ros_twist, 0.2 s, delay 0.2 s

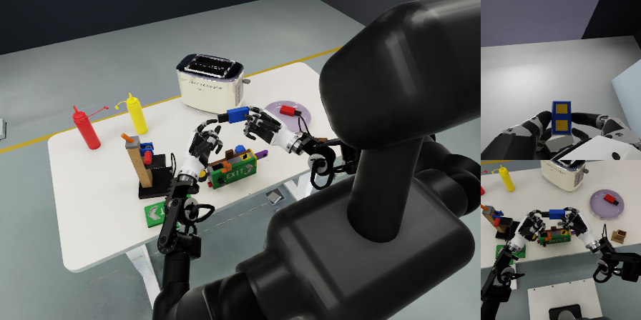R 446 -33 282, 29 72 63, 96 -18 -23, 18, tips -21 120 184, -23 162 203, -34 117 152, -55 123 145, -76 129 139. L 459 44 264, 4 -69 72, 96 -18 -23, 29, tips 21 131 171, 22 195 183, 30 145 130, 52 150 125, 74 154 119. Camera -105 274 811, 58 -31 -75, -47 -88 0

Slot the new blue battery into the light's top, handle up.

right_twist: {linear: {x: 0.000, y: 0.000, z: 0.000}, angular: {x: 0.00, y: 0.00, z: 0.00}}
right_gripper: {position: 0.000}
right_thumb: {thumb_x: 0.000, thumb_y: 0.000, thumb_z: 0.000}
right_index: {index_x: 0.000, index_y: 0.000, index_z: 0.000}
right_middle: {middle_x: 0.000, middle_y: 0.000, middle_z: 0.000}
right_ring: {ring_x: 0.000, ring_y: 0.000, ring_z: 0.000}
right_little: {little_x: 0.000, little_y: 0.000, little_z: 0.000}
left_twist: {linear: {x: 0.001, y: -0.030, z: 0.031}, angular: {x: 0.01, y: -0.01, z: -0.01}}
left_gripper: {position: 0.034}
left_thumb: {thumb_x: 0.000, thumb_y: 0.000, thumb_z: 0.000}
left_index: {index_x: 0.000, index_y: 0.000, index_z: 0.000}
left_middle: {middle_x: 0.000, middle_y: 0.000, middle_z: 0.000}
left_ring: {ring_x: 0.000, ring_y: 0.000, ring_z: 0.000}
left_little: {little_x: 0.000, little_y: 0.000, little_z: 0.000}
